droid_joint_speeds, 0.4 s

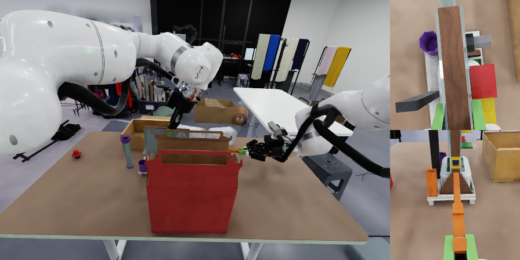R joints -9 27 3 -114 78 94 -139, 575 -215 101, -1 99 -17, 100 1 0, 12. L joints -24 34 -19 -65 31 80 -129, 574 101 189, 0 44 -90, 100 -1 0, 26. Camera -19 17 532, 87 -3 -49, -1 -100 6

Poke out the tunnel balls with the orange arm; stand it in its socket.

[0.00, 0.00, 0.00, 0.00, 0.00, 0.00, 0.00, 1.00, -0.01, 0.01, 0.00, 0.02, 0.00, -0.02, -0.01, 0.54]
